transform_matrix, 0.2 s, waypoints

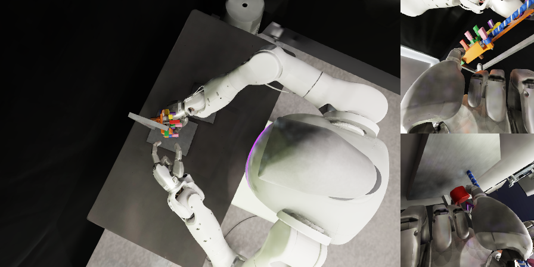R 534 60 56, 6 54 -84, -100 3 -6, 38, tips -55 -63 201, -53 -111 201, -29 -70 100, -9 -76 95, 8 -85 85. L 466 129 289, 32 -93 -20, 94 33 -3, 49, tips -51 68 197, -49 127 197, -23 78 97, -4 79 90, 17 85 83. Camera 347 107 1089, 4 -9 -100, -90 -44 0
right matrix: 0.007 -0.998 0.065 0.534 -0.838 0.029 0.545 0.060 -0.546 -0.058 -0.836 0.056; gripper: 0.038; thumb: -0.055 -0.063 0.201; index: -0.053 -0.111 0.201; middle: -0.029 -0.070 0.100; ring: -0.009 -0.076 0.095; little: 0.008 -0.085 0.085
left matrix: -0.092 0.942 0.323 0.466 0.175 0.334 -0.926 0.129 -0.980 -0.029 -0.196 0.289; gripper: 0.049; thumb: -0.051 0.068 0.197; index: -0.049 0.127 0.197; middle: -0.023 0.078 0.097; ring: -0.004 0.079 0.090; little: 0.017 0.085 0.083

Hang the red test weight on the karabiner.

right matrix: 0.009 -0.998 0.064 0.533 -0.838 0.027 0.545 0.061 -0.546 -0.059 -0.836 0.052; gripper: 0.022
left matrix: -0.091 0.942 0.324 0.466 0.175 0.336 -0.926 0.129 -0.980 -0.027 -0.195 0.289; gripper: 0.051; index: -0.049 0.126 0.197
